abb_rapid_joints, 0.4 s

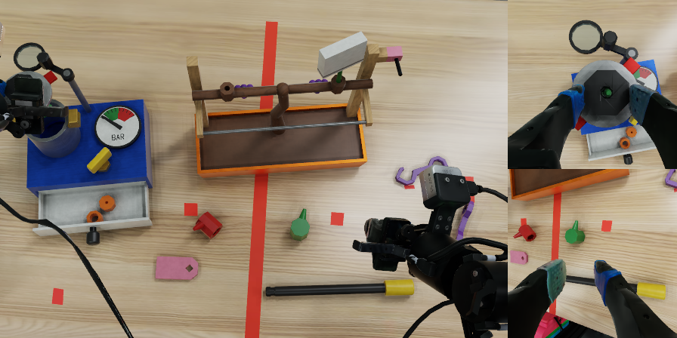R joints -18 34 3 111 58 -3 -57, 250 -160 148, 49 41 -77, 8 -90 -42, 22. L joints -24 -61 26 92 -63 14 51, 378 286 220, 63 -1 -77, -2 -100 0, 38. Camera 54 -15 910, 33 2 -94, 6 -100 0
T_ROB_R: MoveAbsJ [-18.4,33.9,2.5,111.1,57.8,-3.0,-56.7], vmax, fine, tool0;
T_ROB_R: g_MoveTo 22.5;
T_ROB_L: MoveAbsJ [-24.2,-60.7,26.5,91.9,-63.4,13.7,51.5], vmax, fine, tool0;
T_ROB_L: g_MoveTo 37.9;

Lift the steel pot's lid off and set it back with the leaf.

T_ROB_R: MoveAbsJ [-20.8,35.5,3.6,111.7,54.4,0.5,-52.7], vmax, fine, tool0;
T_ROB_R: g_MoveTo 22.4;
T_ROB_L: MoveAbsJ [-24.4,-60.5,26.5,91.6,-63.0,13.9,51.4], vmax, fine, tool0;
T_ROB_L: g_MoveTo 0.0;
